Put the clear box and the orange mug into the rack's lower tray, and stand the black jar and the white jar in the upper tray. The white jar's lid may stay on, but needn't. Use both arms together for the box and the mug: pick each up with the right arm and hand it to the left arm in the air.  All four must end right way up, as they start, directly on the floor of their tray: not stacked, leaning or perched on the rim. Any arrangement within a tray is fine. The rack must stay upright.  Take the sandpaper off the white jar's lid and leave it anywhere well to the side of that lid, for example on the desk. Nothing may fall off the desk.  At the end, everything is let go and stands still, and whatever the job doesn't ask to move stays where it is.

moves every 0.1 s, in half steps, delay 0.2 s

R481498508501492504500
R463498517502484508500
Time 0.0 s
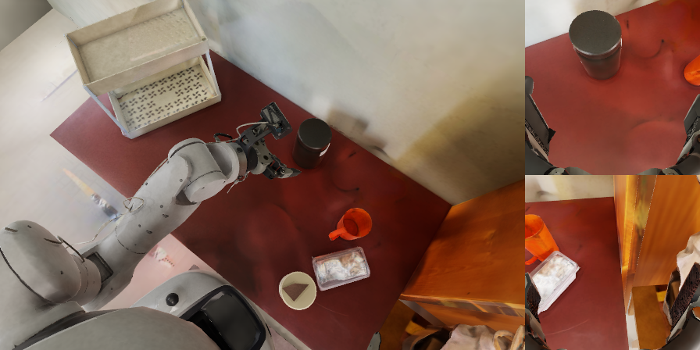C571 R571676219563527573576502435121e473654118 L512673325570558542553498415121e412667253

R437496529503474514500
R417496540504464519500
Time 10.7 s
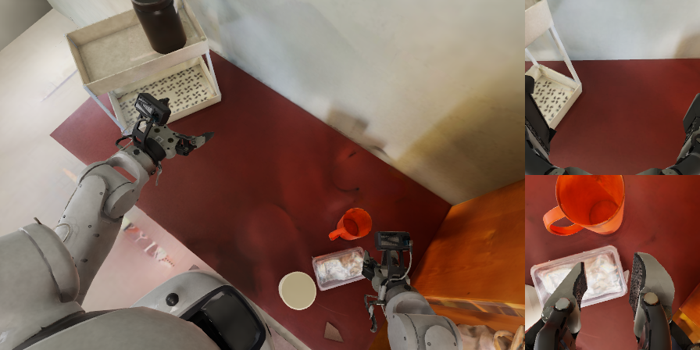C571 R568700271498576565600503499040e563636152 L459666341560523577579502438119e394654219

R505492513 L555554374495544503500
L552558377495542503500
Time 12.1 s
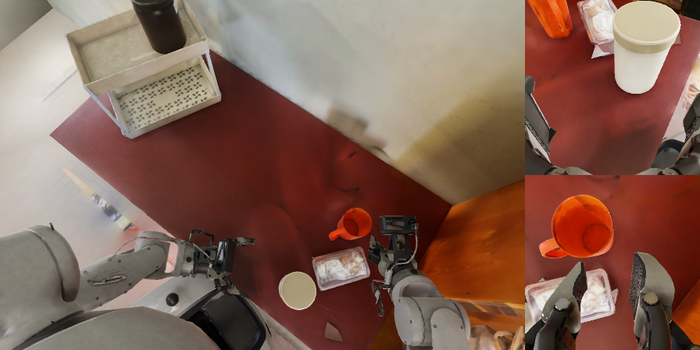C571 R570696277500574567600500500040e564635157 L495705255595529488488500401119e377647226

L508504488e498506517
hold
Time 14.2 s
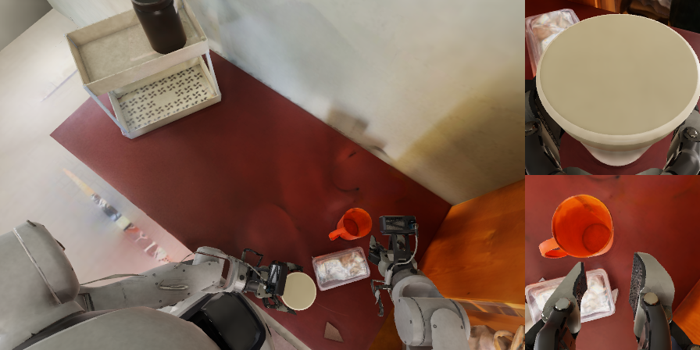C571 R570696277500574567600500500040e564635157 L524719244595525481480500402098e400662232

hold
hold
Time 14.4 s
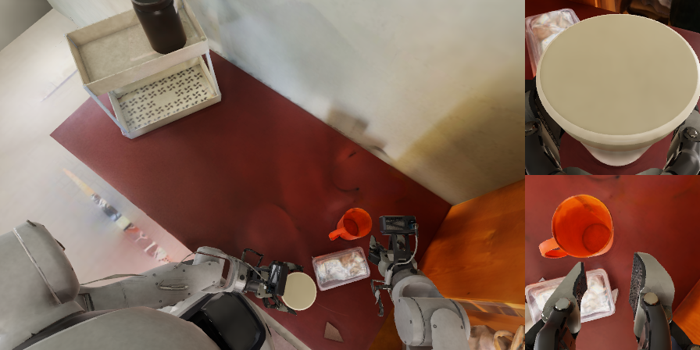C571 R570696277500574567600500500040e564635157 L524719244595525481480500402098e400662232

L500470500
L498444502
L483410524500494498490
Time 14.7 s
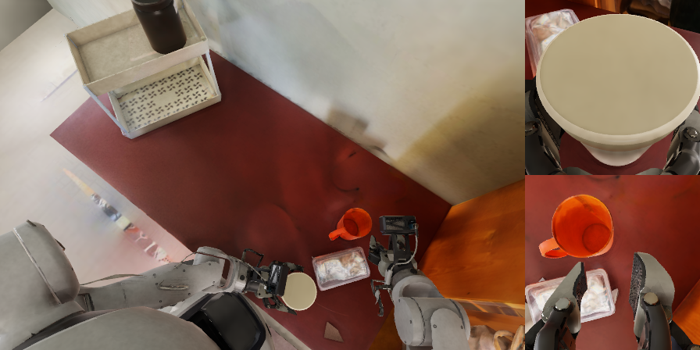C571 R570696277500574567600500500040e564635157 L524719244595525481480500402098e400662232

L464394547500488498490
L441404575500482498490
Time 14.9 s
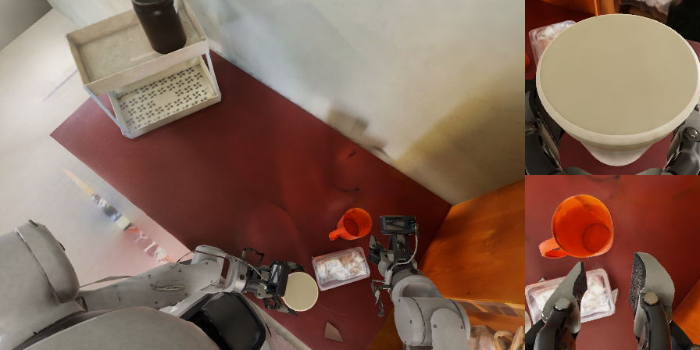C571 R570696277500574567600500500040e564635157 L524714244595525480480500402098e398661231

L426426591500480500490
L418440599500478502490e440462497
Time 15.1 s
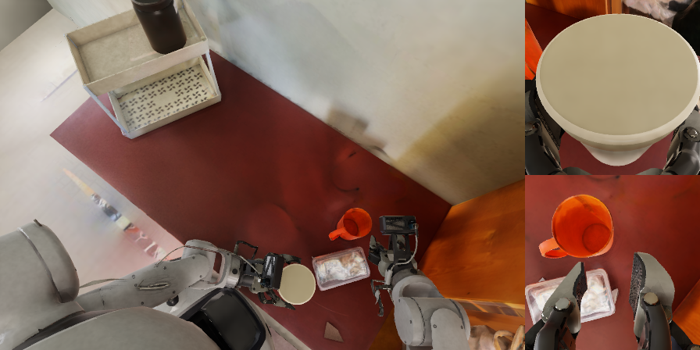C571 R570696277500574567600500500040e564635157 L520700250596524485485499401098e393657226

L420438600500478502490e441462503
L420438598502480502490
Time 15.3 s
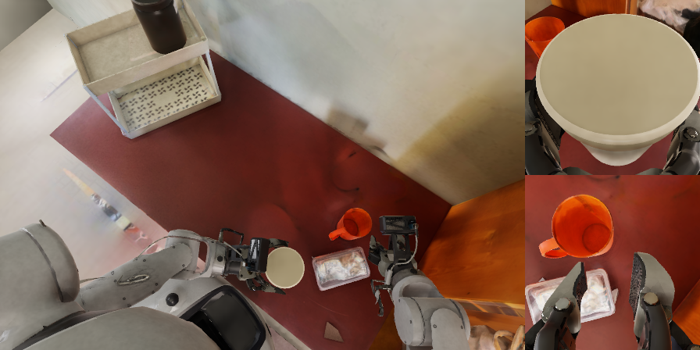C571 R570696277500574567600500500040e564635157 L512693260597523493493499400098e387653224

L420436598502480502490
L420438598502478502490
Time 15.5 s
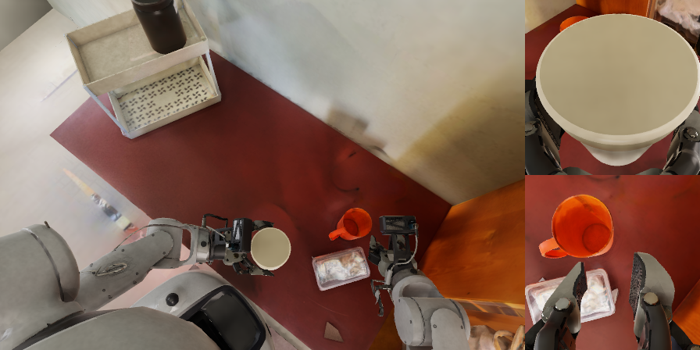C571 R570696277500574567600500500040e564635157 L504686270597523500501498400098e382650224

L420438598502478502490e457464508
L418440599500478502490e456464514
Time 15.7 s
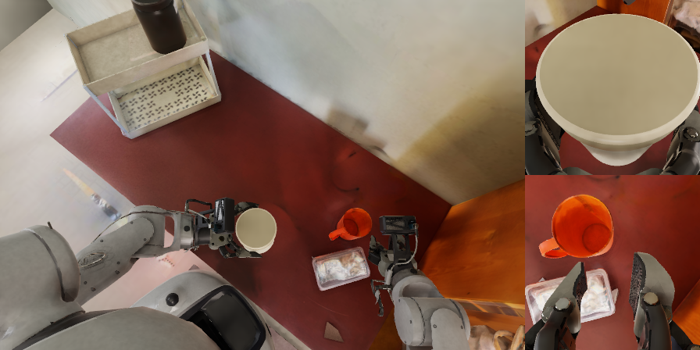C571 R570696277500574567600500500040e564635157 L496679280597523508508499400098e378647223

L418442599503478503490
L418444601503474503490
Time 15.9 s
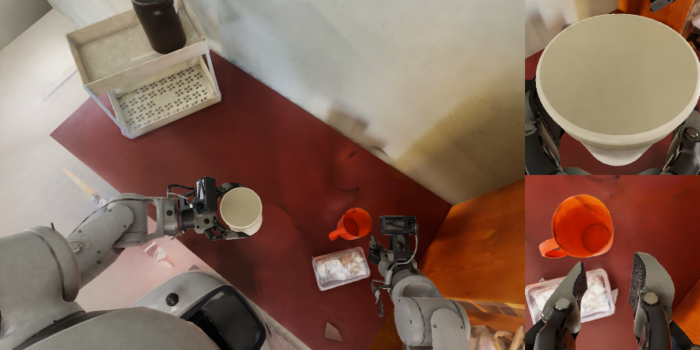C571 R570696277500574567600500500040e564635157 L490674288596523514515498401098e376644224

L419444603502474502490
L417448605502472502490
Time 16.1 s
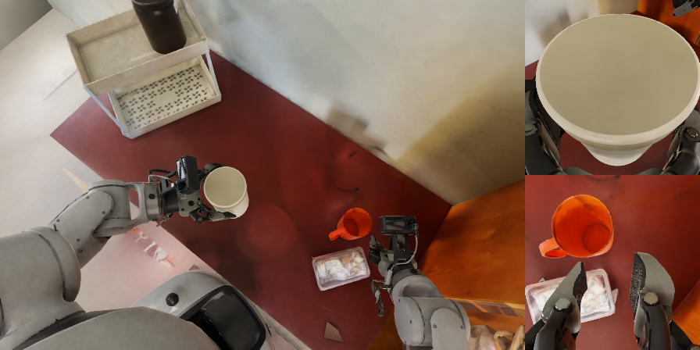C571 R570696277500574567600500500040e564635157 L482668298595524521522499403098e372641224

L417450605503470503490
L417452605502470502490
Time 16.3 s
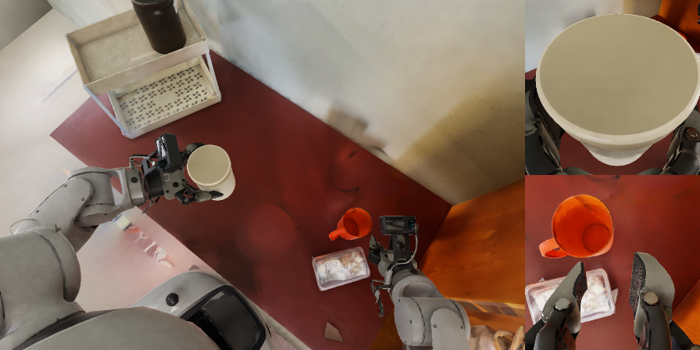C571 R570696277500574567600500500040e564635157 L472661311591524533534498406098e370639225

L415452606502470502490
L412458610500466502490
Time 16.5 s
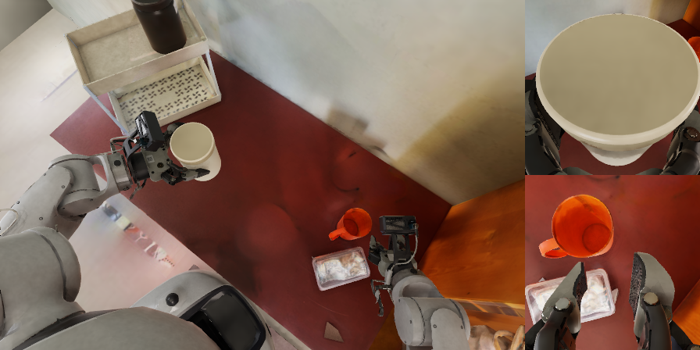C571 R570696277500574567600500500040e564635157 L464656322587524543544499410098e369639226

L414456610502464502490
L416458609502462502490
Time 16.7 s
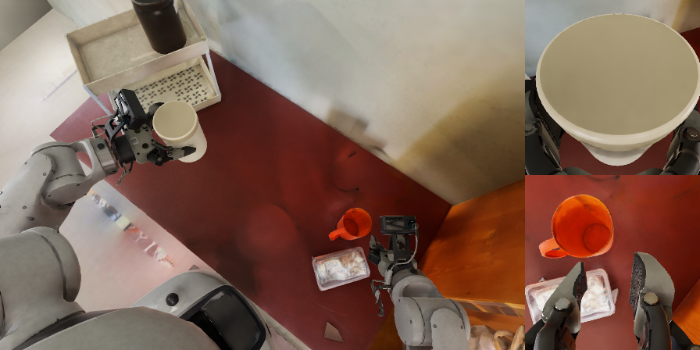C571 R570696277500574567600500500040e564635157 L455652333581524553555499416098e368638229

L416460609502462500490
L414462610502462500490
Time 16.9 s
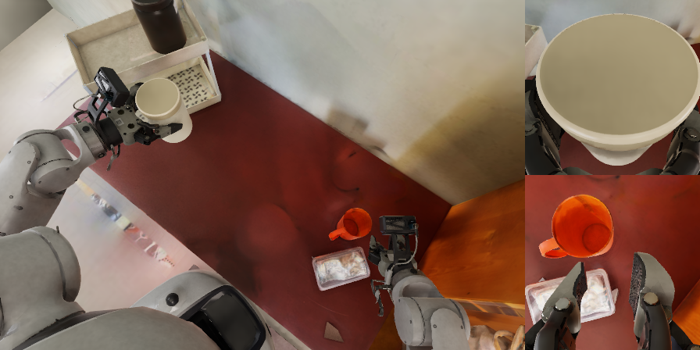C571 R570696277500574567600500500040e564635157 L446648344573525563566499424098e367639232

L414464610502460500490
L414464610502460500490e513526565
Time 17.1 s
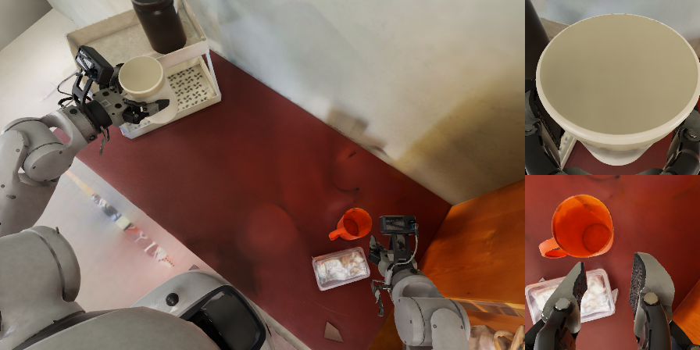C571 R570696277500574567600500500040e564635157 L437645355563525573576499435098e367641236

L416464609502462500490e515524573
L415462612502460500490
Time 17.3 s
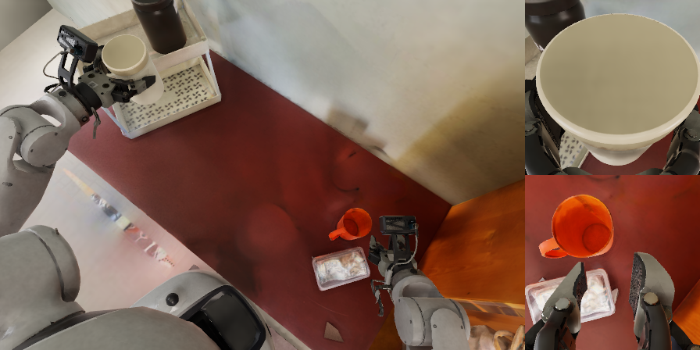C571 R570696277500574567600500500040e564635157 L428642366552525582585500447098e368643242

L416462609502460500490
L427498601502466500490
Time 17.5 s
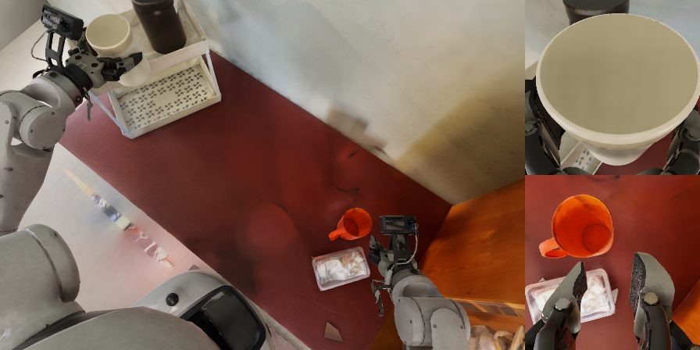C571 R570696277500574567600500500040e564635157 L419639377539525588591499460098e369645249

L437534594502472502490
L467584561498484500490
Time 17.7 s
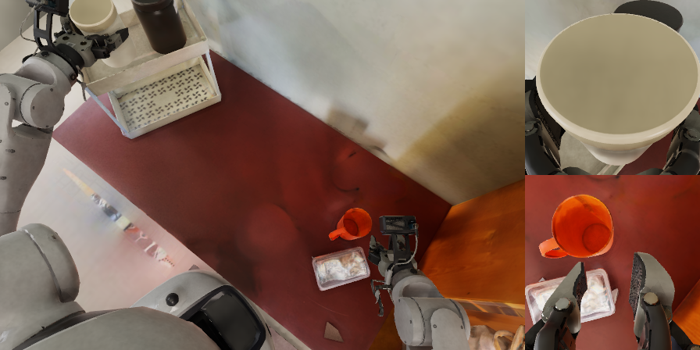C571 R570696277500574567600500500040e564635157 L410636388526524593596500473098e370645257

L495604530e530528504
L502590510e525526492
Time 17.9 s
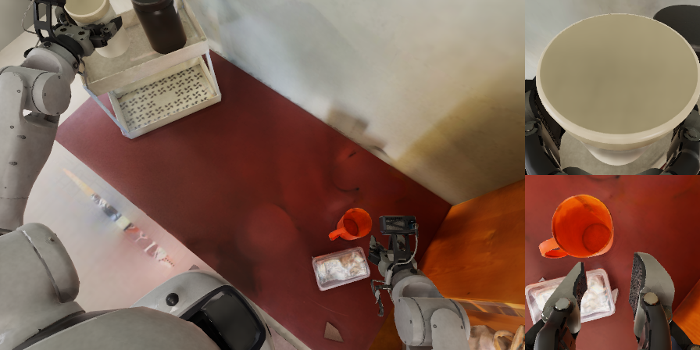C571 R570696277500574567600500500040e564635157 L405639395519524595598500481098e371645261

L501560504
L500522502
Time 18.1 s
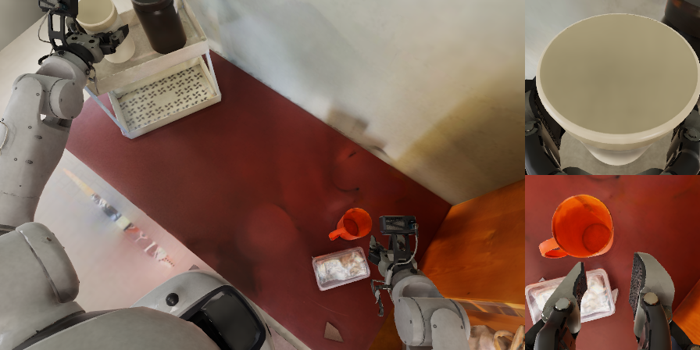C571 R570696277500574567600500500040e564635157 L404651399517524596598500482098e374648262

L500510500
hold
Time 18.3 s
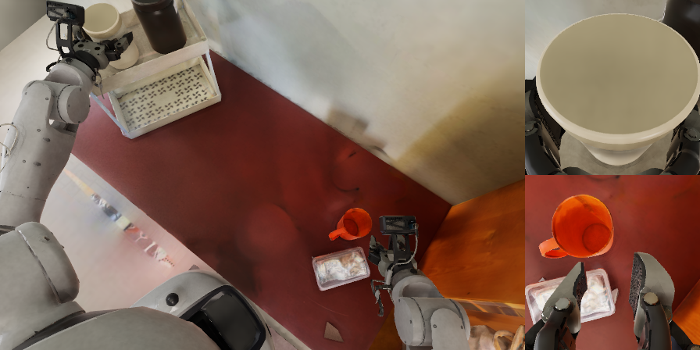C571 R570696277500574567600500500040e564635157 L404656399517524595598500482098e375649261

hold
R499514513494500499500 L498500500500500500523
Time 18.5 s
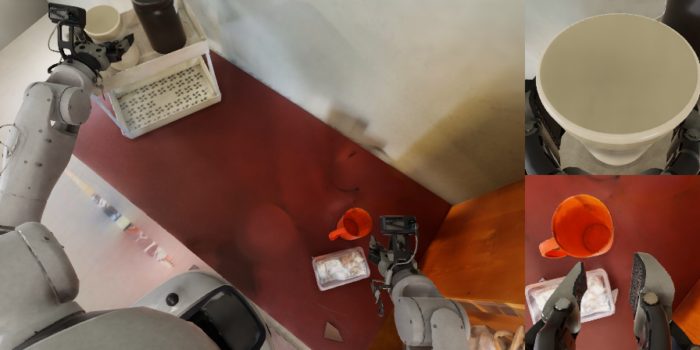C571 R570696277500574567600500500040e564635157 L404657399517524595598500482098e375650261

R500530525487500499500 L498500500500500500523
R498546544485500499500 L494496475500498500519
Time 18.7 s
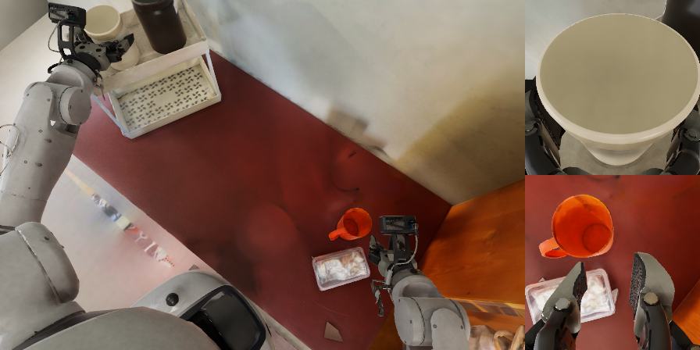C571 R571697277500575566600500500040e564636158 L404657399517524595598500482099e375650261

R496558552485498499500 L491494451
R494554546490498500493 L494488413500494500500
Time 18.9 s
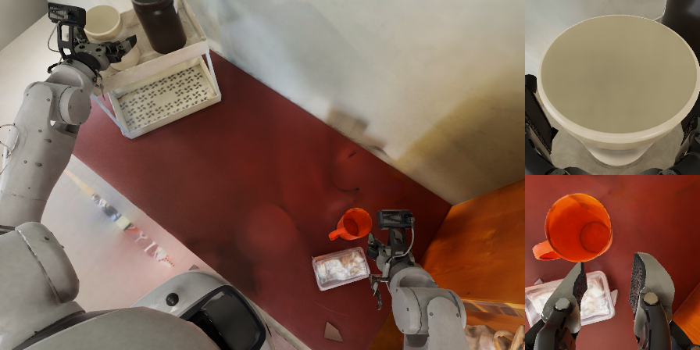C571 R571701280500578562600500500040e563636164 L404656398517524596598500483118e375650260

R494542536494500499493 L499482389500490500500
R500534527498500498492 L539498384500500502483
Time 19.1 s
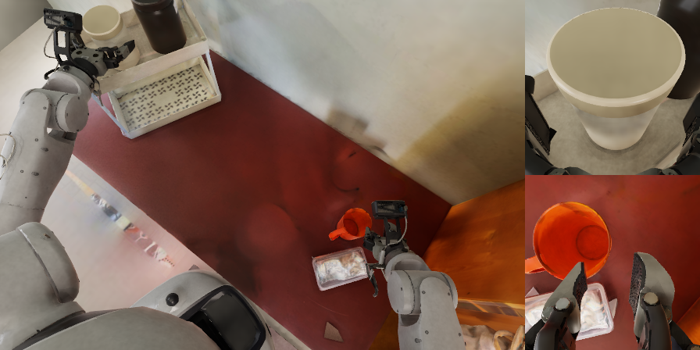C571 R571707285500581559600500500039e561637171 L404655392516524596599499484119e375650254

R497528521 L570514394500512502483
R499518513500500500468 L590528399500518500473
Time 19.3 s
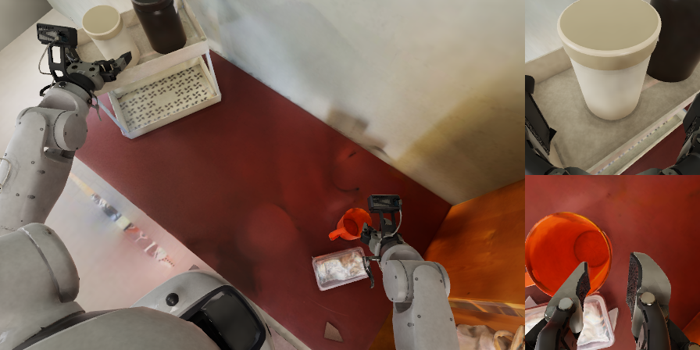C571 R570711288500582557600500500033e559638176 L405653381513523596599500487117e375650244

R497510505500500502469 L593532403500518500482e522490419
R498504502500500500482 L597536404498520500474e524488425
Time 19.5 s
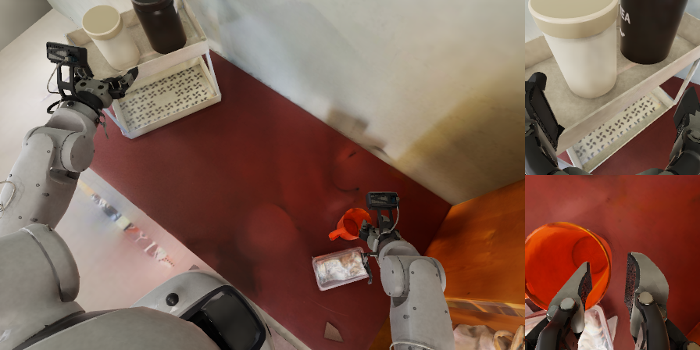C571 R571713290500582557600499500024e558639179 L413654371518522596598500482101e376649235

R500506500500500500495 L596534406500522498482
R498506500500500500496 L594540411502524498478
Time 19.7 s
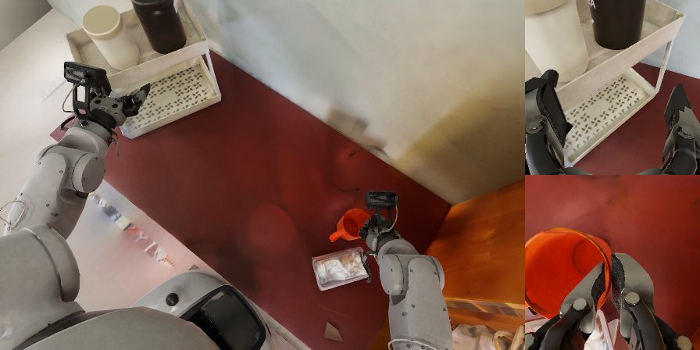C571 R570714290500582557600500501005e558639179 L422657361524521595597501475085e378648227

R500504498 L594548411500524498486
R496480499 L595556413500526498484
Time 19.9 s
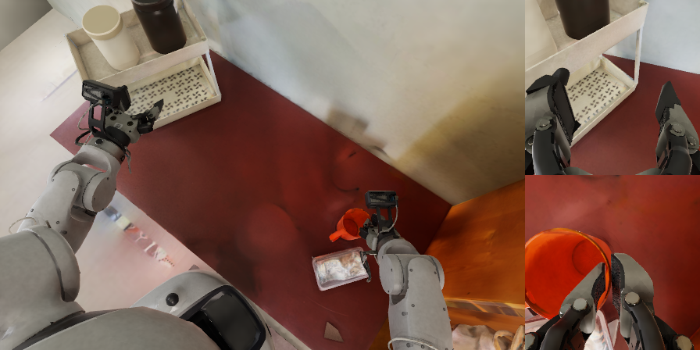C571 R570714291500582557600500500005e558639180 L432660352532520593594501467070e380646220

R492456502 L593558415501528496490
R458442532502494500496 L588570420501530496490
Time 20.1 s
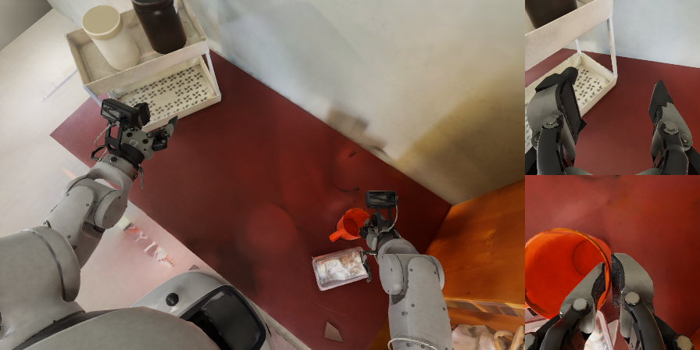C571 R570714290500582557600500500005e558639179 L442664344540518590591501459058e381644216

R429442557504490499496e484502537 L589576422503532495494
R394456576502486502496e466510559 L588582427503534495495
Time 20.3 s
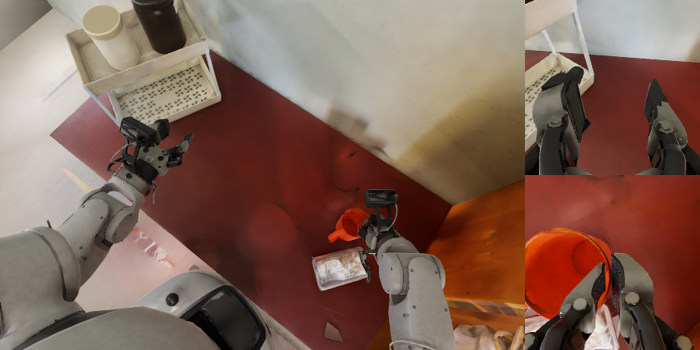C571 R568710291500583556600500501005e558638180 L452669335550516585586501449051e381643214

R383470582503486503496 L591584430503536493500
R381480583502484502496 L586582435505536493500
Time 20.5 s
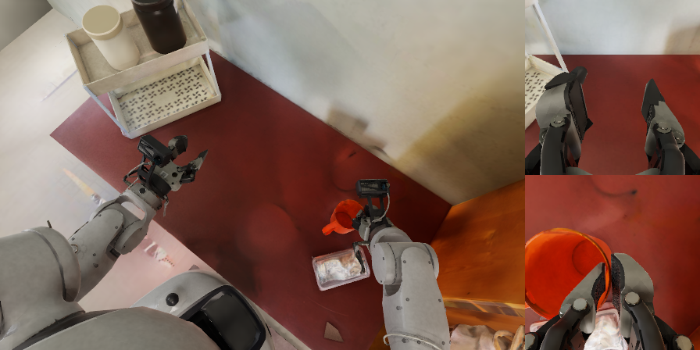C571 R561704297499583556600499504005e557638184 L461677328560513579580500440046e381643215

R385482580502484500496 L584582438505536493500
R385486580500486500496 L565566452503528495500
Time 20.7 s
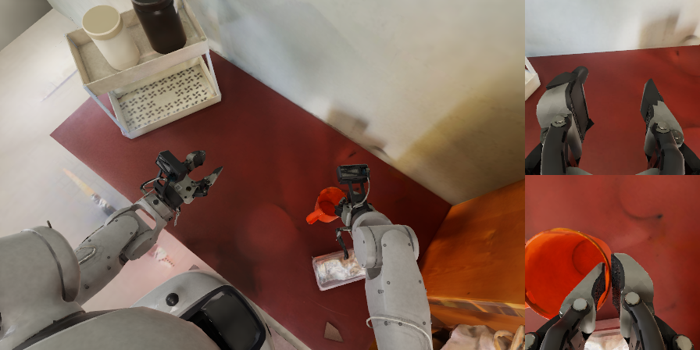C571 R549702305495582557600500509005e552638191 L470684321570510571571499430045e381646219

R385488580500486500496 L548548467502520498500
R387490579500486500496 L525524482502510500500
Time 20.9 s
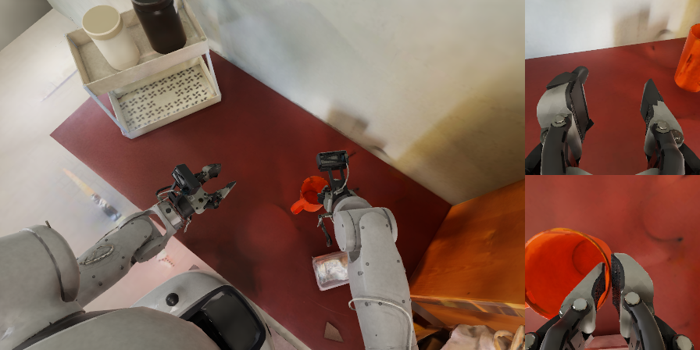C571 R538701313492582557599500514005e547638199 L478692315578506562562499422045e382649223

R387492579502486500496e399478580 L509510494
R409494562502488500496e410478564
